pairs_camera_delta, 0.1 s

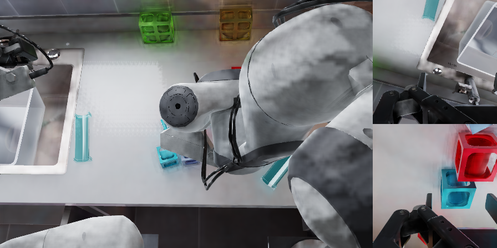R 56 -27 924, 20 1 98, -93 -31 19, 70. L -351 -99 712, -4 11 99, -93 36 -8, 88. Camera 912, -7 -38 -92

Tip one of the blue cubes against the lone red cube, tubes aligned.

R: position x=+1 y=+1 z=+11 rotation rx=+0.0 ry=+0.2 rz=+0.5 grip=-1 | L: position x=+0 y=+0 z=+0
